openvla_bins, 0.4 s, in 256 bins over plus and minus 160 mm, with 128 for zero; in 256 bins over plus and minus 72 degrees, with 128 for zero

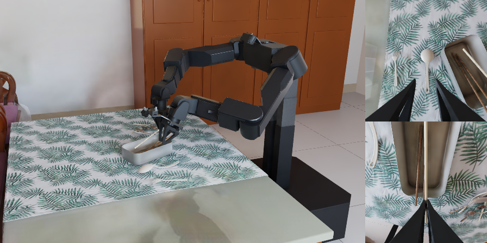R -101 27 1880, -1 95 31, -72 -23 66, 4. L -81 77 1696, -45 89 9, -37 -28 88, 40. Camera 782, 0 -94 -34

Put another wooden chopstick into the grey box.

126 142 135 129 128 128 0 128 128 128 128 128 128 104
